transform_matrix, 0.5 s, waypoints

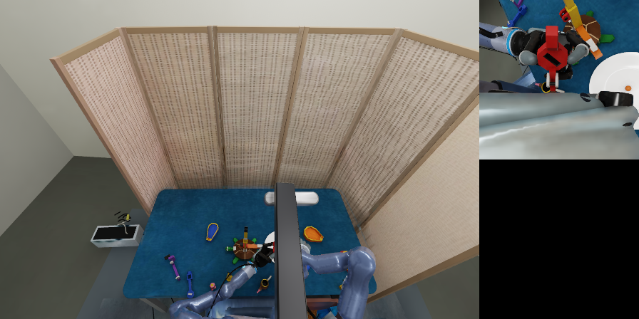R 341 -150 248, -7 62 -78, 84 -39 -38, 31, tips -34 83 130, -32 136 132, -28 83 92, -42 84 79, -72 97 93. L 352 -84 236, 8 -65 76, 83 -38 -41, 40, tips 18 75 126, 15 138 128, 15 85 84, 29 85 71, 58 99 87. Camera -56 73 1302, 70 4 -72, 5 -100 0
right matrix: 0.538 0.839 -0.073 0.341 0.686 -0.386 0.616 -0.150 0.489 -0.382 -0.784 0.248; gripper: 0.031; thumb: -0.034 0.083 0.130; index: -0.032 0.136 0.132; middle: -0.028 0.083 0.092; ring: -0.042 0.084 0.079; little: -0.072 0.097 0.093
left matrix: -0.552 0.830 0.078 0.352 -0.661 -0.379 -0.648 -0.084 -0.509 -0.409 0.758 0.236; gripper: 0.040; thumb: 0.018 0.075 0.126; index: 0.015 0.138 0.128; middle: 0.015 0.085 0.084; ring: 0.029 0.085 0.071; little: 0.058 0.099 0.087

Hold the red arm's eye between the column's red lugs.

right matrix: 0.539 0.839 -0.073 0.341 0.686 -0.387 0.616 -0.150 0.488 -0.383 -0.784 0.248; gripper: 0.037; thumb: -0.033 0.084 0.130; index: -0.032 0.135 0.132
left matrix: -0.554 0.829 0.079 0.358 -0.679 -0.395 -0.618 -0.098 -0.481 -0.396 0.782 0.231; gripper: 0.000
